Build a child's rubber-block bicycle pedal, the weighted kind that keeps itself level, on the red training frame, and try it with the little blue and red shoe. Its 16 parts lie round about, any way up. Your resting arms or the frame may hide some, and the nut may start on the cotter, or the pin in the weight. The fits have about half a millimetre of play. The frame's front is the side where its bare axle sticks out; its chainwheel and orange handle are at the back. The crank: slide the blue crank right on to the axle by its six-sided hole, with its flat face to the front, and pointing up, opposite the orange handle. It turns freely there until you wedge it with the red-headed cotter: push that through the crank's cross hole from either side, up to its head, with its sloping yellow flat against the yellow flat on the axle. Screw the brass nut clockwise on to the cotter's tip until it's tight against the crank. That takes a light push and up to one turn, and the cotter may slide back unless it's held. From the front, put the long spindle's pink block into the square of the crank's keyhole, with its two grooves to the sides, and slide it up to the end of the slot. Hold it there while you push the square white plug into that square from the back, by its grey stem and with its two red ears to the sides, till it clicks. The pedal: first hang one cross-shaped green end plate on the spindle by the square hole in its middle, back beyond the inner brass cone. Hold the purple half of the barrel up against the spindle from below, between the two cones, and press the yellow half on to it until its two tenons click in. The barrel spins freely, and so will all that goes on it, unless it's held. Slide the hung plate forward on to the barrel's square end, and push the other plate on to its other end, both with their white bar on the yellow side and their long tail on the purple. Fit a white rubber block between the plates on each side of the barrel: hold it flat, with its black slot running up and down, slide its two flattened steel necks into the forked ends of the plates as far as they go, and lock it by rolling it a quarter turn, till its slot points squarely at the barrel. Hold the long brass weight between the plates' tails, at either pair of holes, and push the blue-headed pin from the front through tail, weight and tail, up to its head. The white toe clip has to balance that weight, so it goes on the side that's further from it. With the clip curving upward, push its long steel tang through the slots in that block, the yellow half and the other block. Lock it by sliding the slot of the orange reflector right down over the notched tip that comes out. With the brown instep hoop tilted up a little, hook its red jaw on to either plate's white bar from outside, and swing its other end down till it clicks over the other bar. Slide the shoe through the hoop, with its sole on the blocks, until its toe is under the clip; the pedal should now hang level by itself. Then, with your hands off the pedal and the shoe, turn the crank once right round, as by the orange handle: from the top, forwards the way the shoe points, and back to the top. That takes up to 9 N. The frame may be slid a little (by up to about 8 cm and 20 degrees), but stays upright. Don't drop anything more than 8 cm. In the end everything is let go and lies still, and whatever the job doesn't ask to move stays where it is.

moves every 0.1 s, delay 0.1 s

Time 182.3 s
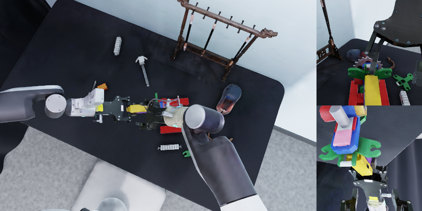C576 R485691289434572521478508403058e547623200 L478710297590544506507499400028e347650278

R500488483489520522500
R502491483489520523500
R502493484489520523500
R503496484489520522500
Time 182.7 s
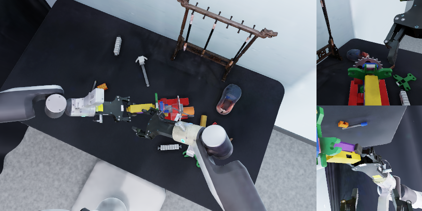C576 R484685283421552533452481414058e555628187 L478710297590544506507499400028e347650278

R503497485489519522500
R503500488489519523500
R503503489489519523500
R503507491489520523500
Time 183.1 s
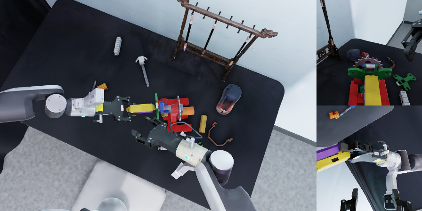C576 R485683278419531549442452434058e560636173 L478710297590544506507499400028e347650278

R503510493489520523500
R502514496489519523500
R501517499489518523500
R500522503489518523500e500523496
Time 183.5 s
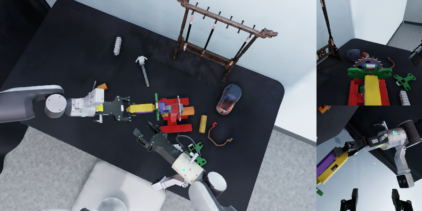C576 R487684277428512569448426459058e561643165 L478710297590544506507499400028e347650278

R500525506488518523500e500524503
R499529510488518524500
R496532514489517524500
R493533516490515522500
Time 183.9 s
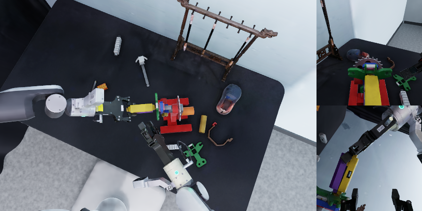C576 R488692282448502585469407483058e561652167 L478710297590544506507499400028e347650278

R494533519491514519500
R494529518493511516500
R493527517494508513500
R495517510496504507500
